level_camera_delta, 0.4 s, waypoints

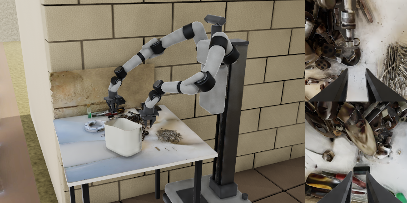R -247 774 1951, -1 100 1, -77 0 -64, 20. L -26 774 1717, -5 99 16, 96 0 28, 26. Camera 832, 0 34 94, 100 0 0

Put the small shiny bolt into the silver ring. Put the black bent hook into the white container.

R502543499500514500499 L495541519501500500501
